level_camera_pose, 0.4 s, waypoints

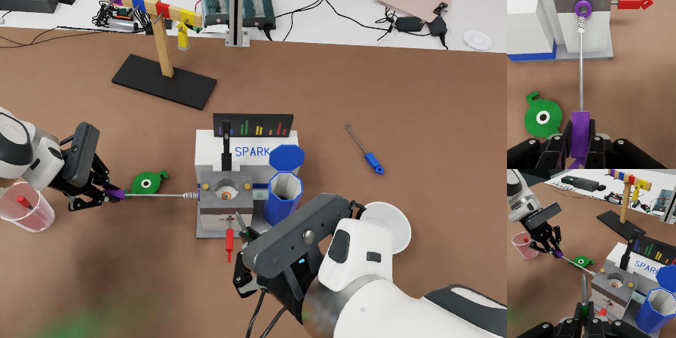R 28 509 172, -44 67 60, 80 0 60, 10. L -257 735 340, 59 81 0, -1 1 -100, 21. Camera 848, 6 87 49, 100 -7 0
R507627293456567560580500560010 L436684335559581500499501400021

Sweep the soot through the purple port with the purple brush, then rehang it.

R507627293456567560580500560000 L434683334560580499497501400000
